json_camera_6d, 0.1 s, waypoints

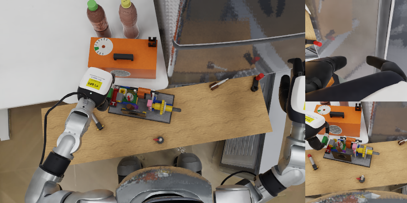R 374 -86 643, 1 -66 75, -4 -75 -66, 37, tips -19 96 190, -19 147 198, -18 100 111, -38 101 108, -57 106 101. L -153 -38 835, 20 10 98, 21 -98 5, 51, tips 10 89 194, 11 156 199, 12 102 112, 31 108 109, 49 113 101. Camera 891, 0 -21 -98
{"right": {"position": [0.374, -0.086, 0.643], "rotation": [-0.999, 0.029, 0.033, -0.044, -0.754, -0.655], "gripper": 0.037, "thumb": [-0.019, 0.096, 0.190], "index": [-0.019, 0.147, 0.198], "middle": [-0.018, 0.100, 0.111], "ring": [-0.038, 0.101, 0.108], "little": [-0.057, 0.106, 0.101]}, "left": {"position": [-0.153, -0.038, 0.835], "rotation": [-0.957, -0.198, 0.212, 0.214, -0.975, 0.055], "gripper": 0.051, "thumb": [0.010, 0.089, 0.194], "index": [0.011, 0.156, 0.199], "middle": [0.012, 0.102, 0.112], "ring": [0.031, 0.108, 0.109], "little": [0.049, 0.113, 0.101]}}

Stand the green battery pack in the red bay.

{"right": {"position": [0.374, -0.086, 0.644], "rotation": [-0.999, 0.030, 0.030, -0.043, -0.760, -0.648], "gripper": 0.039, "thumb": [-0.019, 0.097, 0.190], "index": [-0.019, 0.147, 0.197], "middle": [-0.018, 0.100, 0.111], "ring": [-0.038, 0.101, 0.107], "little": [-0.057, 0.106, 0.101]}, "left": {"position": [-0.153, -0.038, 0.835], "rotation": [-0.957, -0.192, 0.219, 0.208, -0.977, 0.053], "gripper": 0.000, "thumb": [0.010, 0.089, 0.194], "index": [0.011, 0.155, 0.199], "middle": [0.012, 0.102, 0.112], "ring": [0.031, 0.108, 0.109], "little": [0.049, 0.113, 0.101]}}
